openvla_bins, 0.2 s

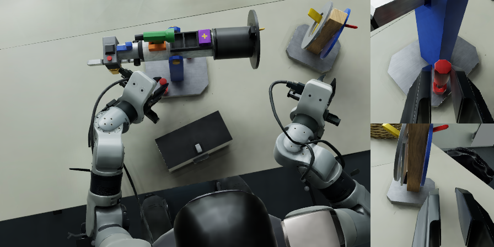R 287 -87 835, 51 -77 39, 85 41 -32, 15. L -50 -89 902, 58 -57 58, 76 63 -15, 16. Camera 933, 0 -20 -98

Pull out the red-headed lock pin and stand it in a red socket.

128 128 128 128 128 128 44 128 128 129 128 128 128 40
